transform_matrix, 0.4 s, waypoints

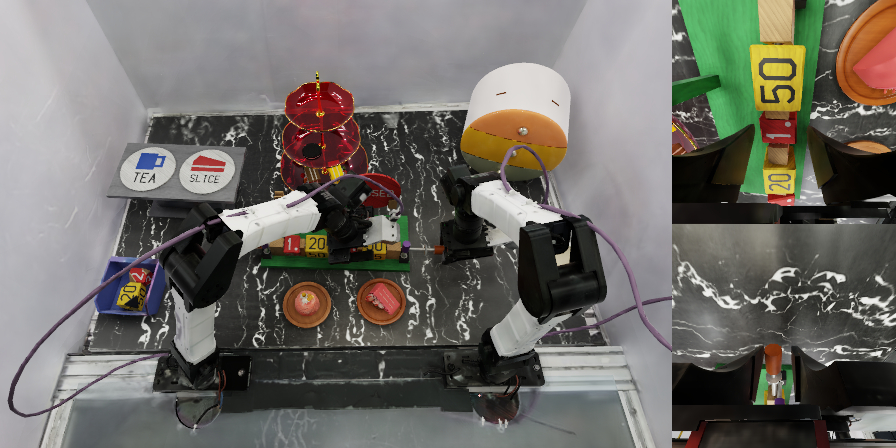R 255 -243 42, -2 -16 -99, -100 2 2, 36. L 269 -9 50, 8 -40 -91, -99 3 -10, 65. Camera -189 3 940, 51 1 -86, -1 -100 -2
right matrix: -0.021 -1.000 -0.021 0.255 -0.986 0.025 -0.163 -0.243 0.164 0.018 -0.986 0.042; gripper: 0.036
left matrix: -0.071 -0.994 0.081 0.269 -0.917 0.033 -0.398 -0.009 0.393 -0.102 -0.914 0.050; gripper: 0.065

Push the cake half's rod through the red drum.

right matrix: -0.018 -0.999 -0.041 0.262 -0.987 0.025 -0.158 -0.264 0.159 0.038 -0.987 0.034
left matrix: -0.066 -0.995 0.070 0.272 -0.918 0.033 -0.394 -0.012 0.390 -0.091 -0.916 0.038; gripper: 0.066
